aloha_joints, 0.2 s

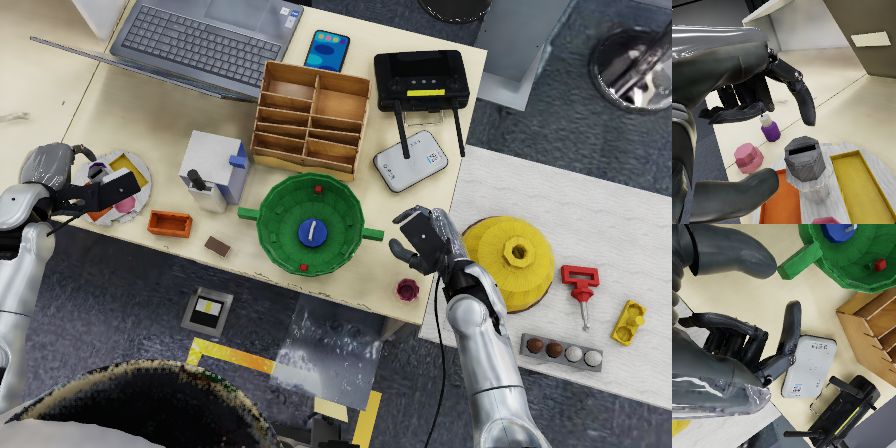R joints -21 -11 28 -66 14 4 -1, 428 -120 110, -7 82 -57, 100 10 1, 27, tips 66 129 79, 21 156 113, 8 114 53, -11 115 52, -33 111 53. L joints -4 20 10 -86 -66 -16 4, 393 442 90, 26 -8 -96, -95 -20 -24, 48, tips 51 -103 102, 13 -154 118, -6 -101 57, -21 -103 55, -45 -99 55. Camera 157 -85 1002, 28 7 -96, 26 -97 0
[-0.075, 0.343, 0.173, -1.496, -1.147, -0.276, 0.068, 0.57, 0.051, -0.103, 0.102, 0.013, -0.154, 0.118, -0.006, -0.101, 0.057, -0.021, -0.103, 0.055, -0.045, -0.099, 0.055, -0.369, -0.197, 0.491, -1.160, 0.245, 0.070, -0.017, 0.30, 0.066, 0.129, 0.079, 0.021, 0.156, 0.113, 0.008, 0.114, 0.053, -0.011, 0.115, 0.052, -0.033, 0.111, 0.053]

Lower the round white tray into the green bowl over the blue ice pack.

[-0.111, 0.331, 0.155, -1.409, -1.162, -0.220, 0.053, 0.62, 0.051, -0.103, 0.102, 0.013, -0.154, 0.118, -0.006, -0.101, 0.057, -0.021, -0.103, 0.055, -0.045, -0.099, 0.055, -0.369, -0.197, 0.491, -1.160, 0.245, 0.070, -0.017, 0.27, 0.066, 0.128, 0.079, 0.021, 0.157, 0.113, 0.008, 0.114, 0.053, -0.011, 0.115, 0.052, -0.033, 0.111, 0.053]
